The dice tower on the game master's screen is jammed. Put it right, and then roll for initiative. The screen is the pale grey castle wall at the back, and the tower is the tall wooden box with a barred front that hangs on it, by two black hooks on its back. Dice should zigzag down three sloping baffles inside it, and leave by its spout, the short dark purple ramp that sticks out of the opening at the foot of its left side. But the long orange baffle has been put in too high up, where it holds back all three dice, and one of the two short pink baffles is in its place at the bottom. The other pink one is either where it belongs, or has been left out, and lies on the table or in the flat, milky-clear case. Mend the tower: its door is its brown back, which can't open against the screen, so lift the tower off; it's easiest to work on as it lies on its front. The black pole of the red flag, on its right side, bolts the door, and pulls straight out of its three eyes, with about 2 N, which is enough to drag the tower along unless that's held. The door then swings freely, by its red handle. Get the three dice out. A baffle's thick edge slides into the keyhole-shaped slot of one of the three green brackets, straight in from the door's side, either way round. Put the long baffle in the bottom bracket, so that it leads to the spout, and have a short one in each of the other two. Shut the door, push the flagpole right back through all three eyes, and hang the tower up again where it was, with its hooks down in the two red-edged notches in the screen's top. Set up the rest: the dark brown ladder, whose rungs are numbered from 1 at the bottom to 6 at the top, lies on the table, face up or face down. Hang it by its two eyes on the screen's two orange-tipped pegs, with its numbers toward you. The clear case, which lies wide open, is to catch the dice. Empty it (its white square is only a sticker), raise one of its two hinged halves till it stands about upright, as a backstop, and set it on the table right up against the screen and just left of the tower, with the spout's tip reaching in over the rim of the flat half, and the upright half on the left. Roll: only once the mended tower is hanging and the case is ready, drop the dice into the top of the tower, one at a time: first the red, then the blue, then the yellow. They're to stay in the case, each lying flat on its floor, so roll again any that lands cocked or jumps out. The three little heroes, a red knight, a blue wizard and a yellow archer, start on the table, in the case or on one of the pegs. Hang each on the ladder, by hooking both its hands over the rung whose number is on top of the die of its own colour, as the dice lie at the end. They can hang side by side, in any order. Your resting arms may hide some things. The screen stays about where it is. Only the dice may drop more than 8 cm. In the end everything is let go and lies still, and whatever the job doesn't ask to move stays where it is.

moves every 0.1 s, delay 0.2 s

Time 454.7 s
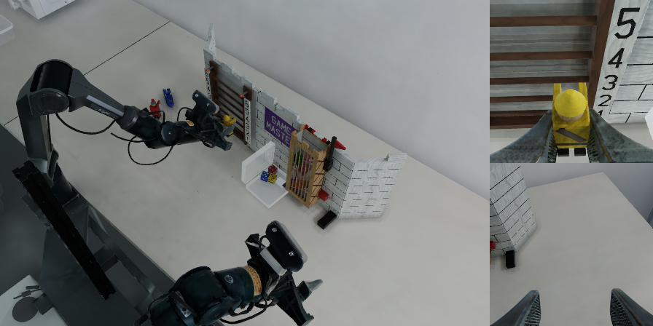C552 R530682328572556541550500413053 L491723451565549558567498426022

L504500504
L506500506
L506500508
L506500507
L504500504
